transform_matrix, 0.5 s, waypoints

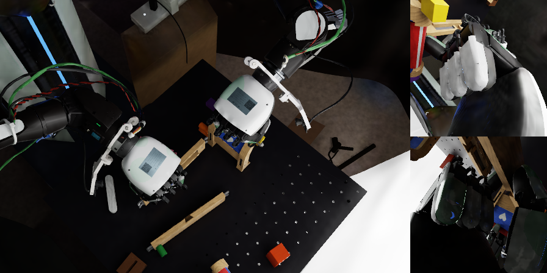R 393 -49 55, 13 50 -85, -99 1 -14, 9, tips 38 89 68, 39 54 71, 24 75 5, 40 72 -8, 55 70 -19. L 435 121 120, -34 -1 -94, 0 -100 2, 16, tips 18 -93 80, 18 -50 81, 14 -73 18, 31 -73 7, 48 -74 -3. Camera 647 -201 913, -28 30 -91, 73 68 0
right matrix: 0.059 -0.990 0.127 0.393 -0.864 0.013 0.503 -0.049 -0.500 -0.140 -0.855 0.055; gripper: 0.009; thumb: 0.038 0.089 0.068; index: 0.039 0.054 0.071; middle: 0.024 0.075 0.005; ring: 0.040 0.072 -0.008; little: 0.055 0.070 -0.019
left matrix: 0.940 -0.003 -0.340 0.435 -0.009 -1.000 -0.014 0.121 -0.340 0.016 -0.940 0.120; gripper: 0.016; thumb: 0.018 -0.093 0.080; index: 0.018 -0.050 0.081; middle: 0.014 -0.073 0.018; ring: 0.031 -0.073 0.007; little: 0.048 -0.074 -0.003

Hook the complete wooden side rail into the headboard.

right matrix: 0.059 -0.990 0.126 0.392 -0.863 0.013 0.506 -0.044 -0.502 -0.139 -0.853 0.054; gripper: 0.000; middle: 0.023 0.075 0.004
left matrix: 0.939 -0.013 -0.343 0.434 -0.010 -1.000 0.009 0.120 -0.343 -0.005 -0.939 0.117; gripper: 0.000
